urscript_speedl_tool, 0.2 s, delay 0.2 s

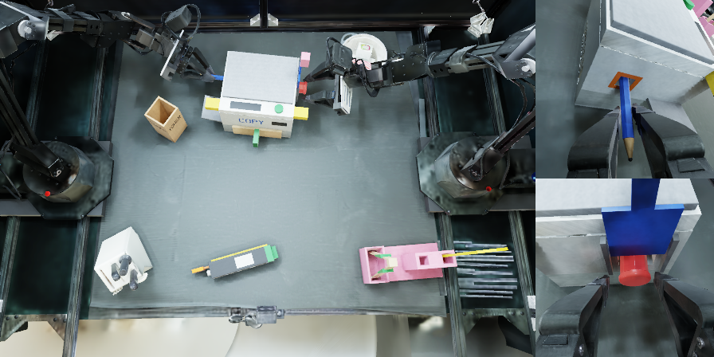R 96 834 442, -86 51 9, 11 1 99, 42. L -138 831 476, 85 41 -31, -10 -46 -88, 10. Camera 906, 0 97 25, 100 0 0

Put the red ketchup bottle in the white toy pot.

speedl(in_tool([0.001, 0.002, 0.000, 0.00, 0.00, 0.00]), a=5) # right
rq_move(72) # right
speedl(in_tool([0.000, 0.000, 0.000, 0.00, 0.00, 0.00]), a=5) # left
rq_move(255) # left
